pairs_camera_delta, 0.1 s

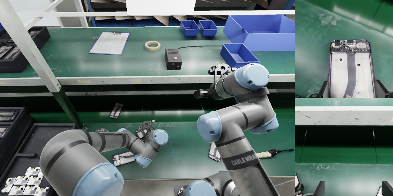R 283 -7 711, -4 18 98, 100 -1 4, 88. L -14 267 992, -25 26 93, 86 -37 34, 74. Camera 975, 0 -66 -75

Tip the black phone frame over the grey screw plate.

L: position x=-105 y=+4 z=-9 rotation rx=-1.4 ry=-10.8 rz=-14.5 grip=-12
